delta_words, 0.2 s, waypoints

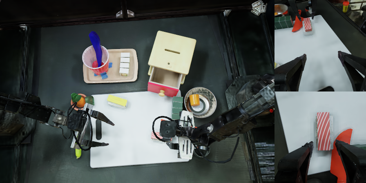R 103 833 100, -49 87 5, 11 0 99, 41. L -111 796 105, 90 36 -24, -26 -1 -97, 62. Camera 882, -1 95 31, 100 1 0

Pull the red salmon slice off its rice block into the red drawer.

R down 7 away 1 tipaway 0 open 1 L right 0 tipaway 0
